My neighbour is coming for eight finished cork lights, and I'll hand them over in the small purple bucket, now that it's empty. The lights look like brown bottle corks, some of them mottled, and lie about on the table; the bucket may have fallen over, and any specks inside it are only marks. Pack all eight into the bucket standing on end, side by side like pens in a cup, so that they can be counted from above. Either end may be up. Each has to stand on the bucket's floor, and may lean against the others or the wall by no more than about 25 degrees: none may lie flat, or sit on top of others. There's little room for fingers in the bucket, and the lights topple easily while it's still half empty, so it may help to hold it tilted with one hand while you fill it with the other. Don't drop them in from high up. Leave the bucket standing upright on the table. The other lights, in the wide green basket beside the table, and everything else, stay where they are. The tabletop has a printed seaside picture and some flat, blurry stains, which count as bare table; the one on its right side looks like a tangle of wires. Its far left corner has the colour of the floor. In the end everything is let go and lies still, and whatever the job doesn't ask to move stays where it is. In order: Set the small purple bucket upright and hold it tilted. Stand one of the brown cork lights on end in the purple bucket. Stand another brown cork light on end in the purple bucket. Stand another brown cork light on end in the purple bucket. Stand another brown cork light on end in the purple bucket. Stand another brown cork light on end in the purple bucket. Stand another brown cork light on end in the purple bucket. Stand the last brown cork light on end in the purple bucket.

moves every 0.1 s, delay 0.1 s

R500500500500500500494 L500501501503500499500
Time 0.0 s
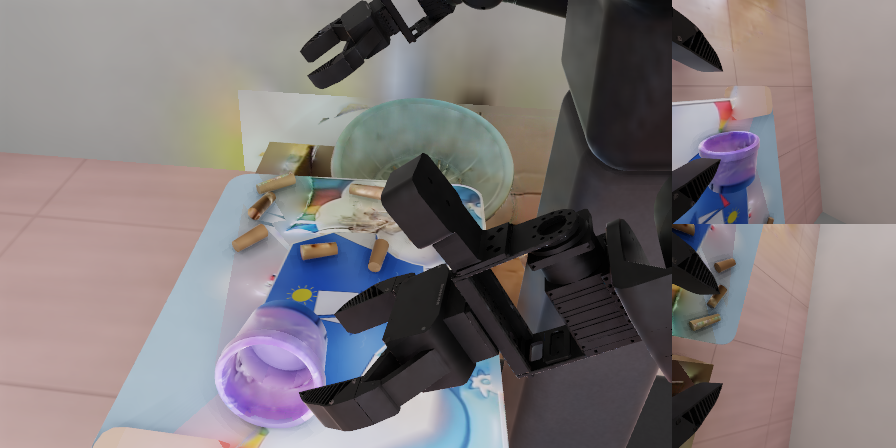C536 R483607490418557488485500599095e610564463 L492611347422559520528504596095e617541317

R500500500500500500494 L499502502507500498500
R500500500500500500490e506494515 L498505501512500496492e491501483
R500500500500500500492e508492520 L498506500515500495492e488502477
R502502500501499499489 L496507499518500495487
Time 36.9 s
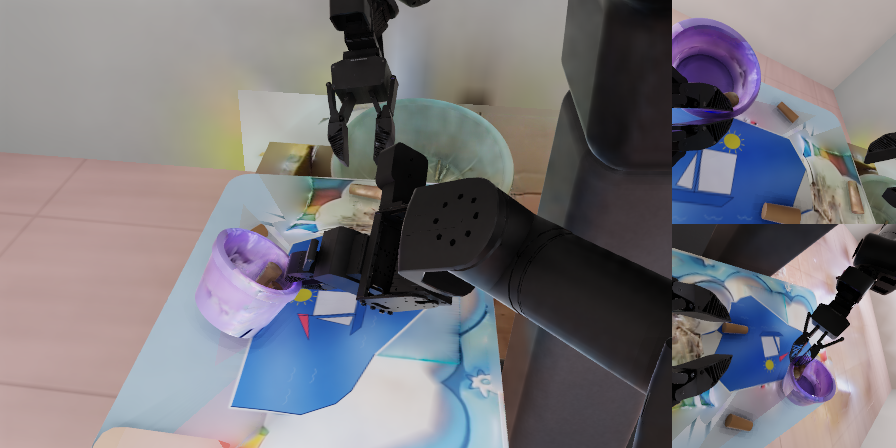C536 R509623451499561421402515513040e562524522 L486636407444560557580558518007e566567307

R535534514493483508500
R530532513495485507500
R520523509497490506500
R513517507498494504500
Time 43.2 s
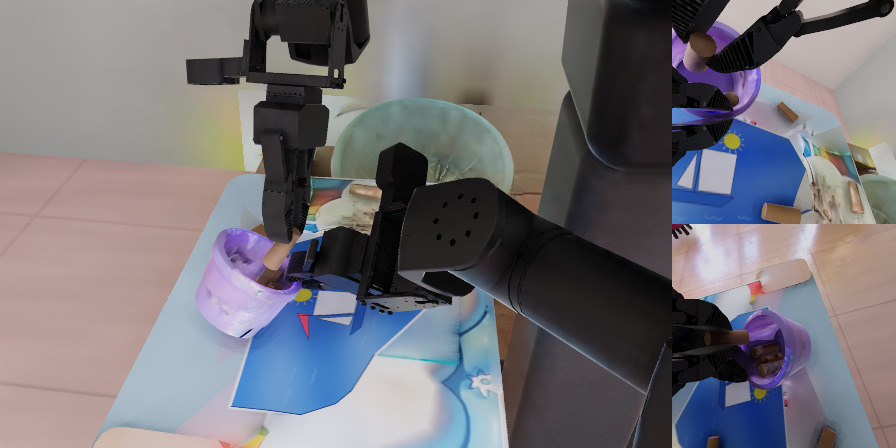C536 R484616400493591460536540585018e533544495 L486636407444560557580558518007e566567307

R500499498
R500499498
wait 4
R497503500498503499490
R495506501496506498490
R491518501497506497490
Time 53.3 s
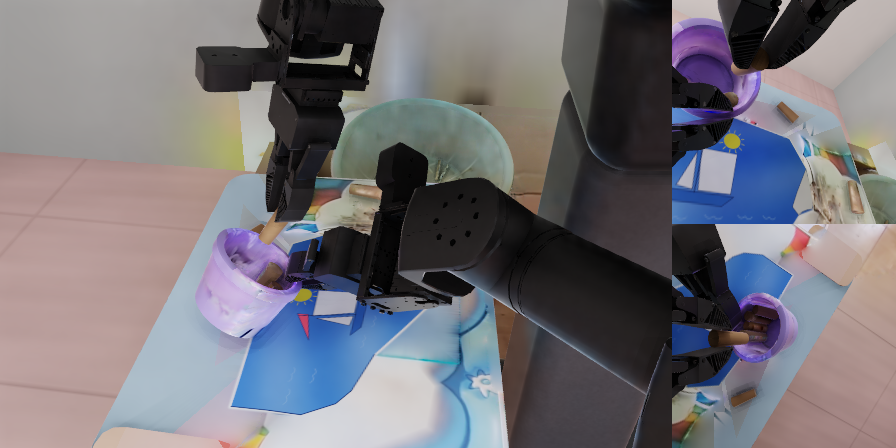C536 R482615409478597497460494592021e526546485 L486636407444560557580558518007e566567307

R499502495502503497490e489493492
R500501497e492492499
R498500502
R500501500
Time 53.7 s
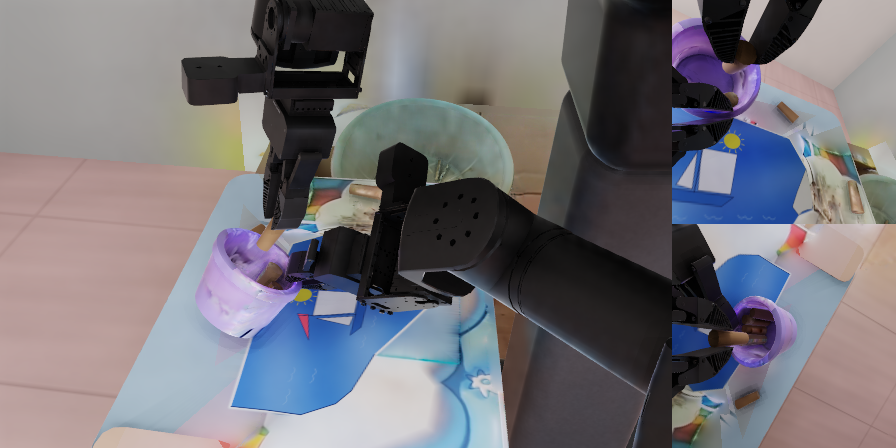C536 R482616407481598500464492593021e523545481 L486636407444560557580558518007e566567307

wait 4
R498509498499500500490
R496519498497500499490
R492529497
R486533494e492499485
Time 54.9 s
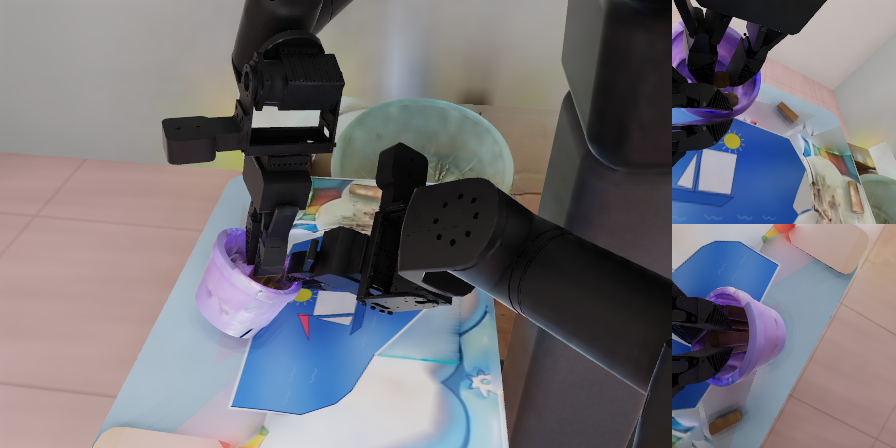C536 R476631404482598498464496593021e520545474 L486636407444560557580558518007e566567307

R497508500500500500514
R499503501500500500507
hold
hold
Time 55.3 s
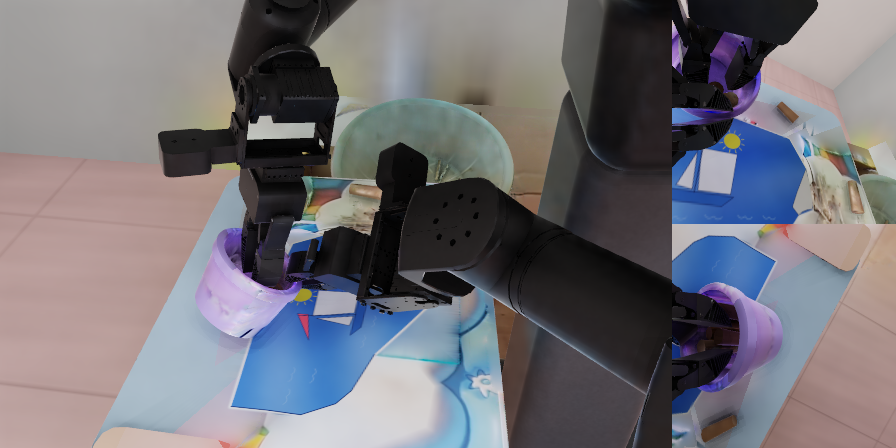C536 R474634404482598497464496593027e520546473 L486636407444560557580558518007e566567307

hold
hold
R504491501
R507482502
R510471505498499501500
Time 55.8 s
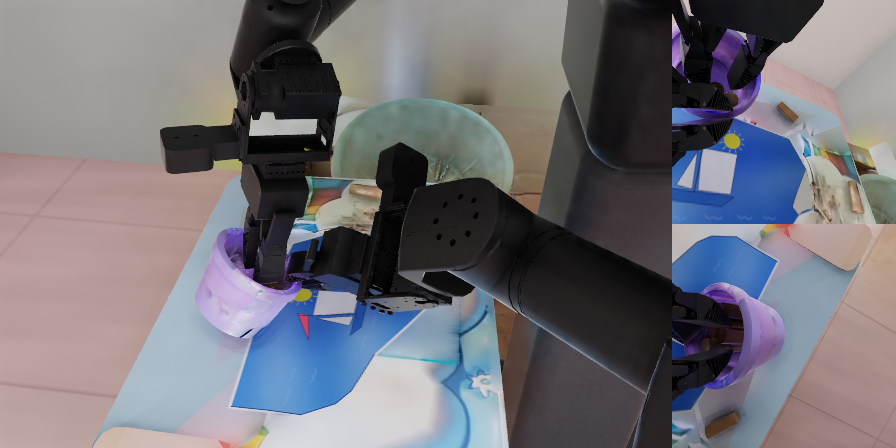C536 R475633405482598498464495593027e520546473 L486636407444560557580558518007e566567307

R512464509497499503500
R501478525492495511506
R490496538487490517506
R491507549488490518510
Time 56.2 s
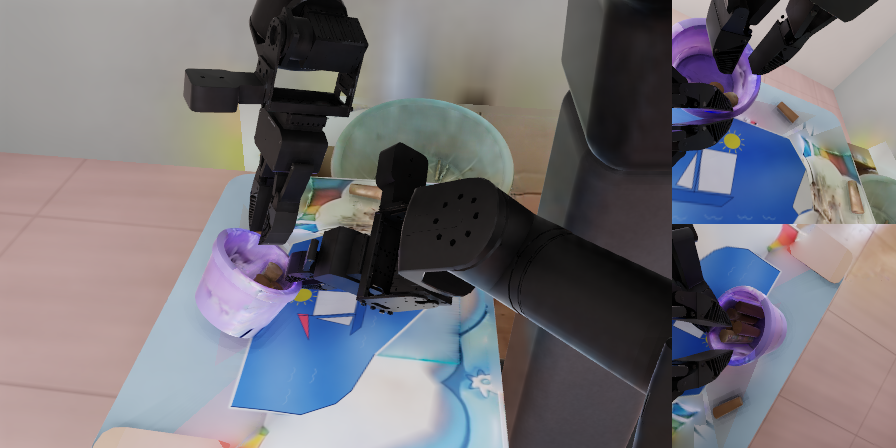C536 R476623412471595488459499591029e527543489 L486636407444560557580558518007e566567307

R494508543487490519508
R499513540486490518508
R503518541487490518505
R506522540488490518500
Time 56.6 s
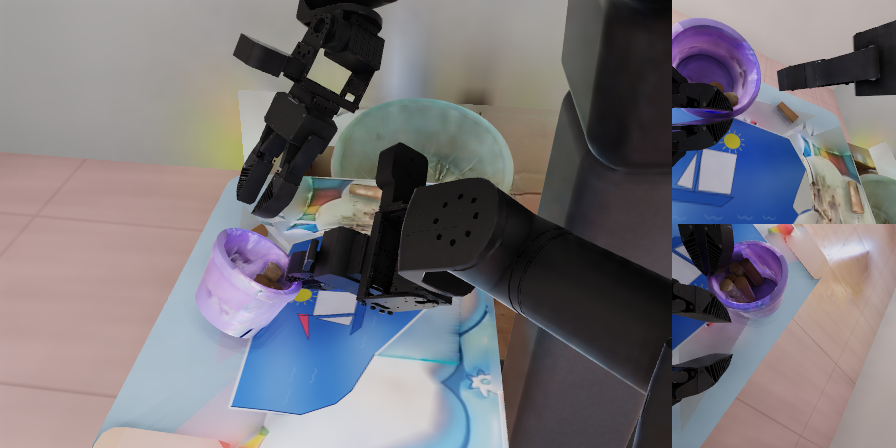C536 R471626429448577463445503583038e547538510 L486636407444560557580558518007e566567307

R508527541488490517500
R508528538489492514500
R508529535492494512500
R505522523494496509500
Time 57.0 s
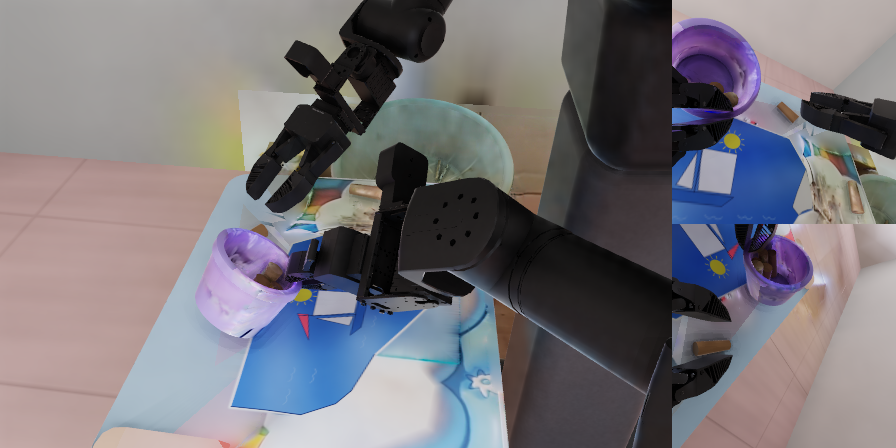C536 R472632442439556444433502574040e559540514 L486636407444560557580558518007e566567307

R504517517496498506500
R500507509498499504500
R500504504
hold
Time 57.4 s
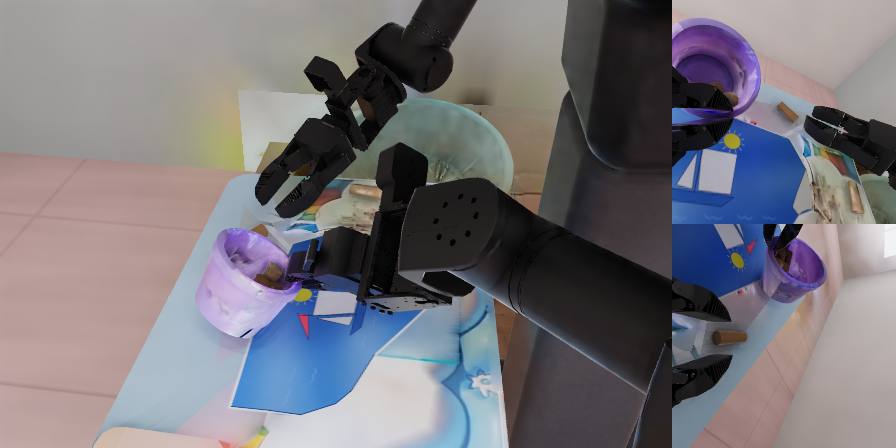C536 R474639449437546437430500571040e560547508 L486636407444560557580558518007e566567307

R499499498
R499499499
R500499499
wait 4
R497505496
R494510492
R492514491
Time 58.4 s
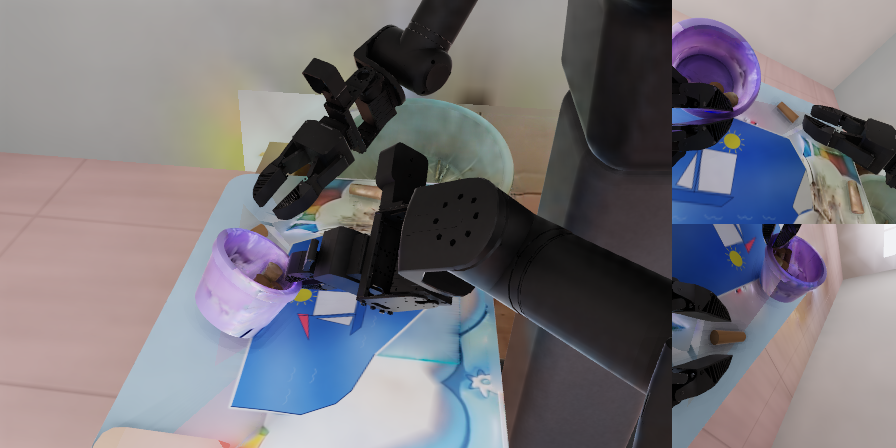C536 R473639448437545437430500571040e560548507 L486636407444560557580558518007e566567307

R492516493
R493515495501500499494
R494513496501500499494
R496507499501500500470
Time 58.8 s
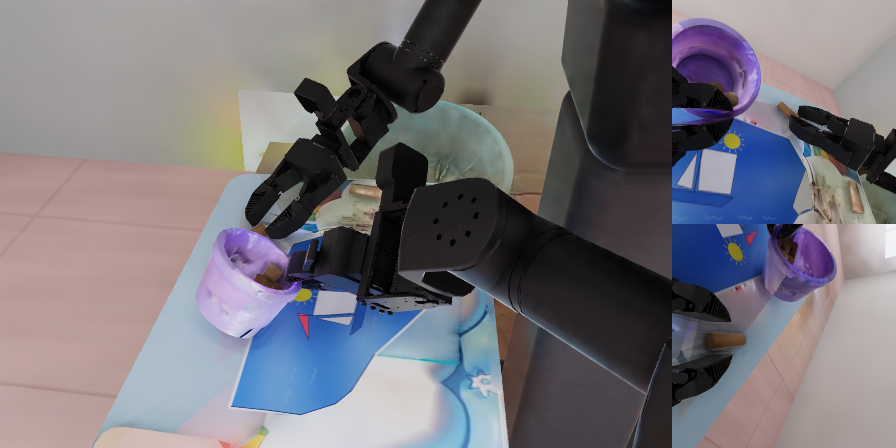C536 R470646444437546437429500571038e556553501 L486636407444560557580558518007e566567307

R497502500500500500472
R498500502500500500480
R499500501500501500489
R499500501500501500489
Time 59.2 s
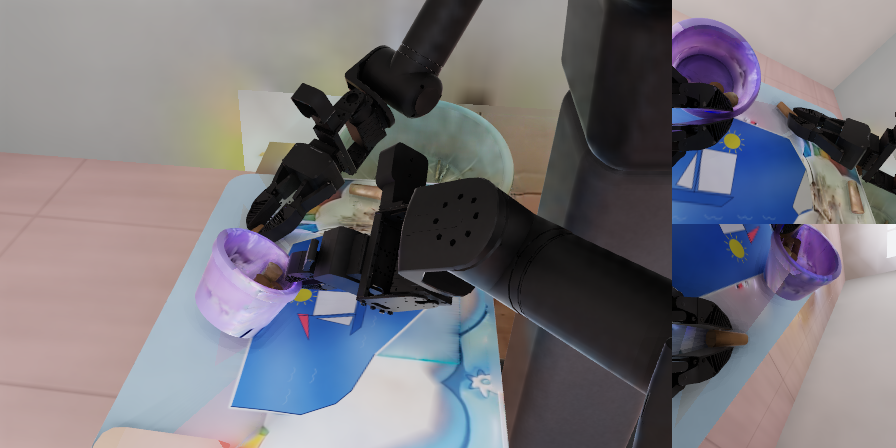C536 R469647444437546437429500571020e556554499 L486636407444560557580558518007e566567307

R499500500500500500489
hold
hold
hold
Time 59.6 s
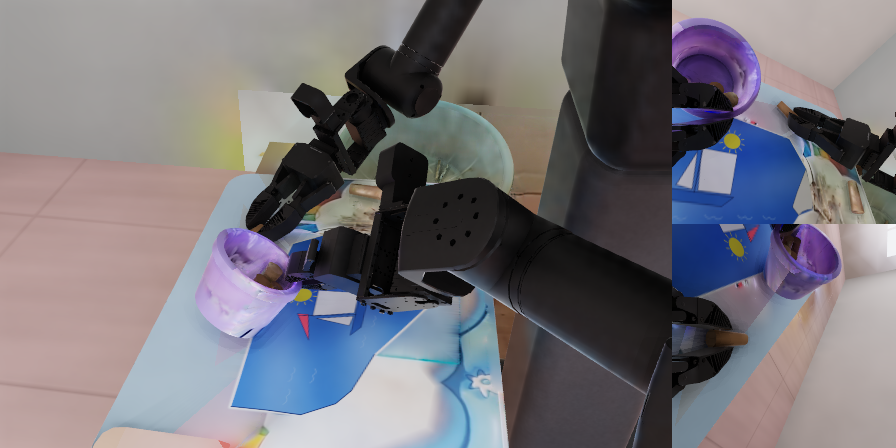C536 R469647444437546437429500571020e556554500 L486636407444560557580558518007e566567307

hold
R500490500
R500481500
R504467495500504495490
R509459487500507489490
R513452475498509485490
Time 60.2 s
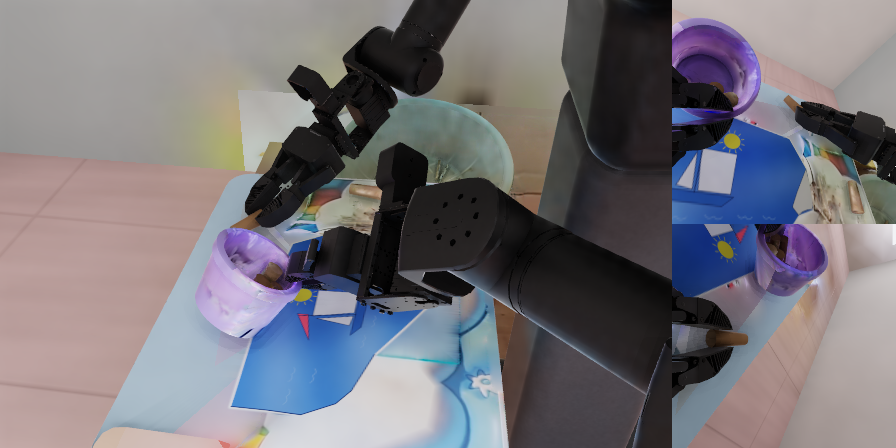C536 R470639444437551442434503575020e557546508 L486636407444560557580558518007e566567307

R515453471498512482490
R515457468498513481490
R512461468499513481490
R510468468499513481490
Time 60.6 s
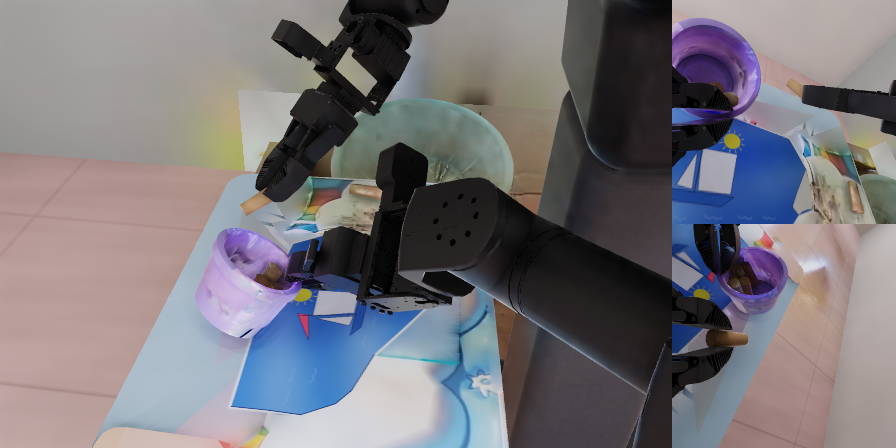C536 R475625436442566453451518585021e559535517 L486636407444560557580558518007e566567307

R508472467499513482490
R507479465499513482490
R505483465499513482490
R504490464499513481490
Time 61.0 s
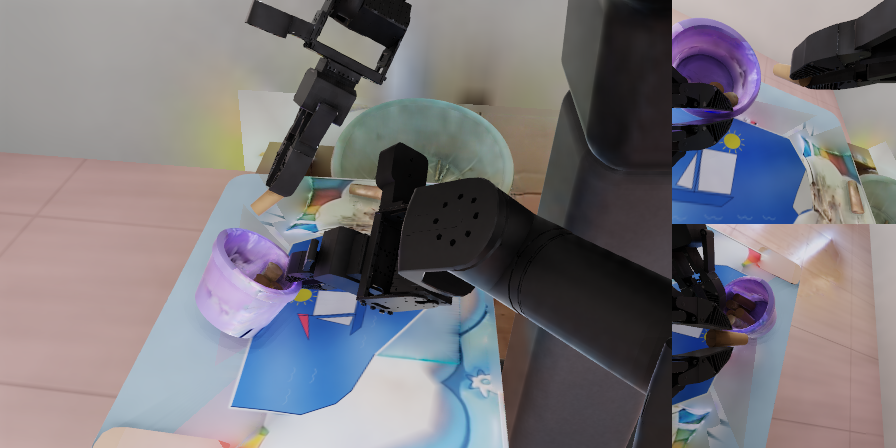C536 R480615424455582464479529593021e551537513 L486636407444560557580558518007e566567307

R502497465500514481490
R500502469500512484490
R499504472500510486490
R499505482500508490490
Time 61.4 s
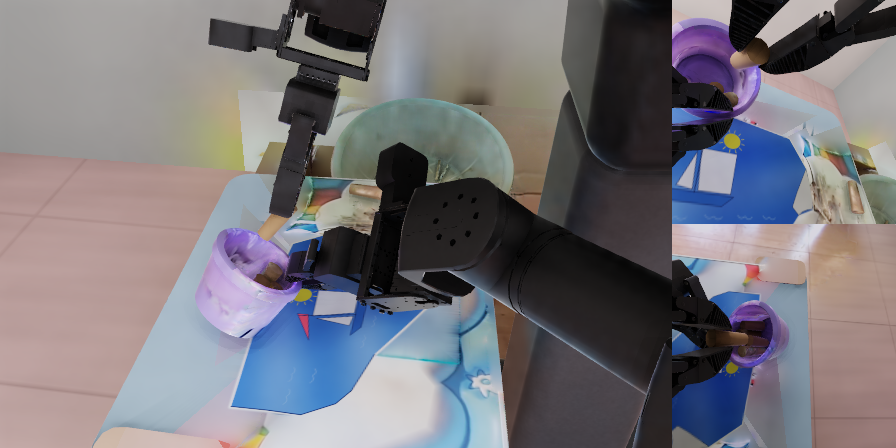C536 R483614408475593471508531595021e539545500 L486636407444560557580558518007e566567307

R499503487500506493490e495510483
R499503496500503496490
R500501497
hold
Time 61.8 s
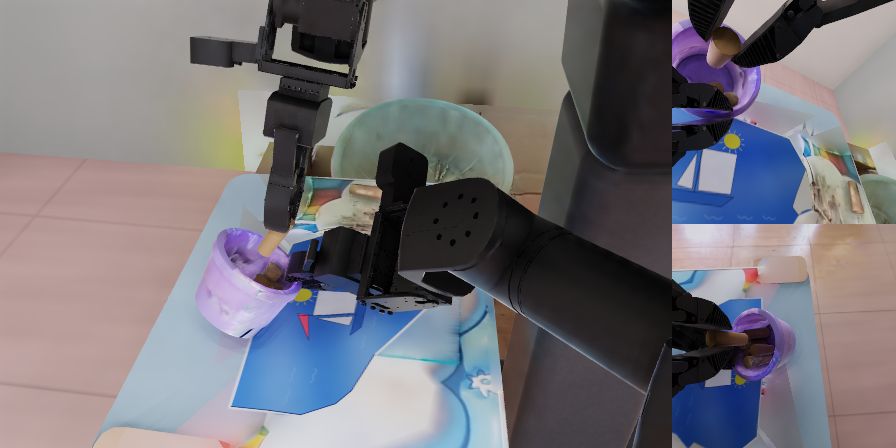C536 R482615403481594472517531594021e536549493 L486636407444560557580558518007e566567307

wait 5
R496507499
R492514497499499501490
R488522494498497501490
R485527494498496501490
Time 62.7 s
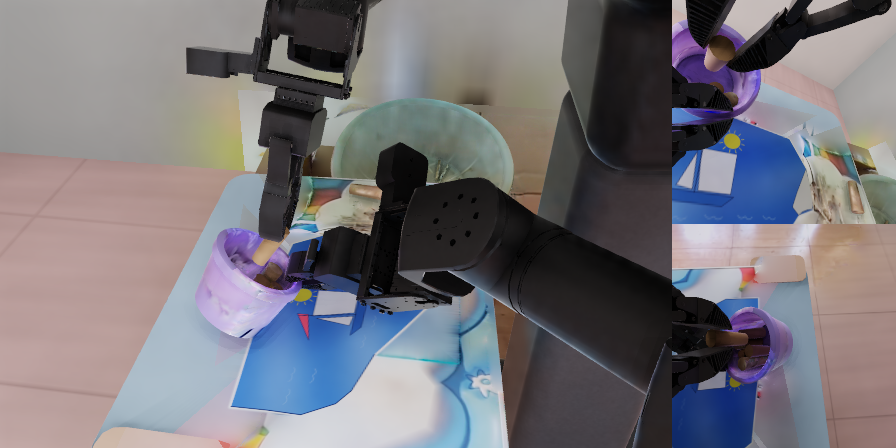C536 R481617403481594471516532593021e536549492 L486636407444560557580558518007e566567307

R486524496
R490520497500498500490
R493516497
R493514499
